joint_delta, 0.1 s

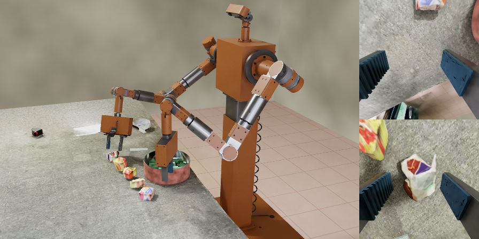R joints 147 -93 -95 -50 18 92 -41, 634 -150 70, 21 29 -93, 77 -64 -2, 60. L joints -126 -85 114 -98 -22 128 4, 509 340 140, -1 0 -100, -57 -82 0, 65. Camera 941 1680 888, -32 -88 -34, -94 34 0

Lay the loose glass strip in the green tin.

R497500498492493511524501 L500500500500500500500501
